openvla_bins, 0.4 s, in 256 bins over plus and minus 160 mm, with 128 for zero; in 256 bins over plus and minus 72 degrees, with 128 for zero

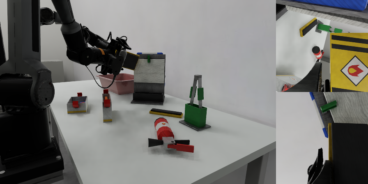R -79 -143 784, 48 -11 87, -37 87 31, 72. L -64 -153 833, 67 49 -56, 36 -87 -33, 94. Camera 243, 0 -97 -22

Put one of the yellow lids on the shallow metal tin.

128 128 128 128 128 128 79 135 133 123 128 128 128 241
